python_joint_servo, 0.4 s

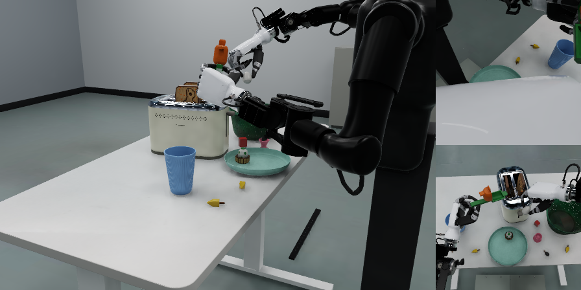R joints 90 -41 0 77 -74 21 20, 429 -56 214, -42 63 -65, 77 63 12, 26, tips -45 122 184, -47 170 203, -49 123 148, -68 130 137, -88 137 128. L joints -6 14 -62 -103 67 23 -11, 430 123 263, 31 -81 49, 87 45 19, 14, tips 36 116 189, 39 168 200, 43 125 148, 65 130 141, 85 134 133. Camera -102 1095 403, 46 -83 -31, -88 -48 0
right.servo_j([1.566, -0.718, 0.008, 1.350, -1.296, 0.369, 0.354])
right.gripper.move(0.026)
right.move_thumb(-0.045, 0.122, 0.184)
right.move_index(-0.047, 0.170, 0.203)
right.move_middle(-0.049, 0.123, 0.148)
right.move_ring(-0.068, 0.130, 0.137)
right.move_little(-0.088, 0.137, 0.128)
left.servo_j([-0.103, 0.240, -1.088, -1.800, 1.170, 0.397, -0.190])
left.gripper.move(0.014)
left.move_thumb(0.036, 0.116, 0.189)
left.move_index(0.039, 0.168, 0.200)
left.move_middle(0.043, 0.125, 0.148)
left.move_ring(0.065, 0.130, 0.141)
left.move_little(0.085, 0.134, 0.133)

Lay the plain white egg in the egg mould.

right.servo_j([1.487, -0.521, 0.121, 1.002, -0.980, 0.484, 0.504])
right.gripper.move(0.000)
right.move_thumb(-0.045, 0.121, 0.184)
left.gripper.move(0.000)
left.move_index(0.039, 0.168, 0.199)
